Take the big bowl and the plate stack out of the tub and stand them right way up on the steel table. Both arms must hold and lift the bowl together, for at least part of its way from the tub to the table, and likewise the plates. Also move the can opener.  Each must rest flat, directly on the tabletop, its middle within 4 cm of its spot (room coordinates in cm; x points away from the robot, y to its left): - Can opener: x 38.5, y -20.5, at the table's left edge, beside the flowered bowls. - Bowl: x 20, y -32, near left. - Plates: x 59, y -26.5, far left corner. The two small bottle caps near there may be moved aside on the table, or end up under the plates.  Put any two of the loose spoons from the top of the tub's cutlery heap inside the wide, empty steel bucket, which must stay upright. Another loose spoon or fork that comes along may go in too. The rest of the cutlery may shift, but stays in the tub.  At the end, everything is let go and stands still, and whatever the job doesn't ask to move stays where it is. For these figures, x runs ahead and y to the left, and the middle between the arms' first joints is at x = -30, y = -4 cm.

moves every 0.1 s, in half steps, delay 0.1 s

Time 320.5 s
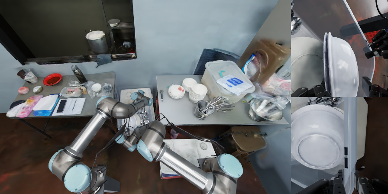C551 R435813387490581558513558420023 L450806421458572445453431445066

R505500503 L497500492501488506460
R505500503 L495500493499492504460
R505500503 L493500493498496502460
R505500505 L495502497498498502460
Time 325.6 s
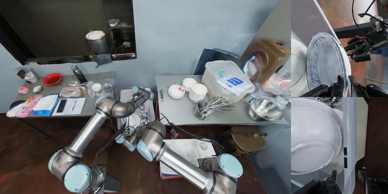C551 R436813388491581558512559420052 L449786419454561435465421450015

R502484486 L498482498500500500490
R501472480 L498478498505500495490
R501458469 L495468497515500490490
R502448461 L495458497522500485490
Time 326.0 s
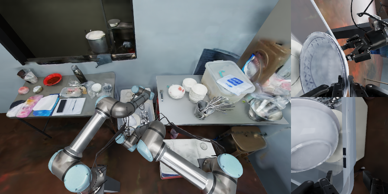C551 R436812386491581558512559420061 L448785419454560435465420451012

R504440457 L495450495527500480489
R506436457 L495448491531502475490
R508434458 L495446491532504473490
R510434460 L494444489532506471490
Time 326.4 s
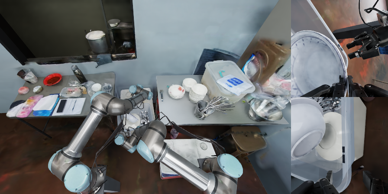C551 R437806382491581558512559420061 L448780418458570442459429443010

R513434464 L494444489532506469490
R517434465 L494444489532508469490
R521434466500498500500 L494444487533508467491
R525434466500496500500 L494444487533510467490
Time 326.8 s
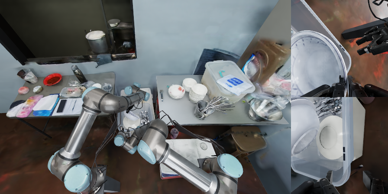C551 R438798377491581558512559420061 L448774417466582453450442436010

R529434467500494498500 L494444487535510466491
R532436469500494498500 L496444486535510464491
R536436470500492498500 L496444484535510464491
R540436472498492500500 L496444484537510464491
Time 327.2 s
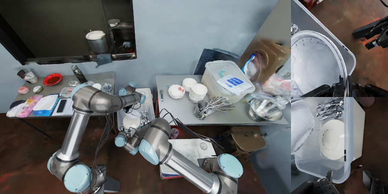C551 R442790374490581558514558420061 L447767415477591467440460431010

R544438471498492500500 L496444484537510462491
R548438473498492500500 L496442484537510462491
R553438478498490500500 L497442482539512462491
R558438479498490500500 L497442482539512462491
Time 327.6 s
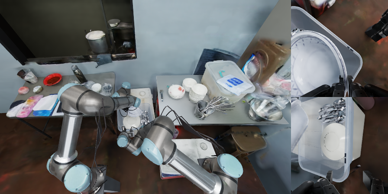C551 R447783370488582557517558420061 L447761413491598482432480429010

R562440481498488500500 L497442480541512462491
R564440482500488500500 L497442480540512460491
R568440484500488500500 L499442480542512459490
R571440485500488500500 L499440480542512457490
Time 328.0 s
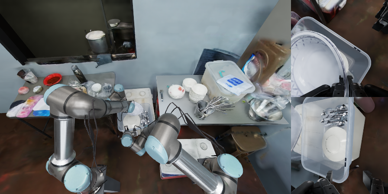C551 R454776368486582556521557421061 L447755411506600498428503431010

R573442487498486498500 L499440478544512457491
R575442489498486498500 L499438478544512457491
R575446491498486498500 L498440476544512457491
R576448493498486500500 L498442476542512459491
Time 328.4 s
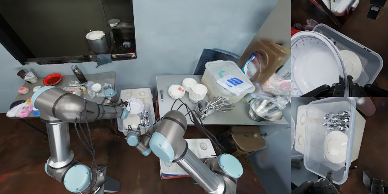C551 R463769366483582554525557422061 L447748408524596515427528437010

R566456496498488500500 L499450480537510464490
R556462498498490500500 L499458482532510471491
R538474498500492500500 L500470488523506478491
R524484500 L499480492514504488491
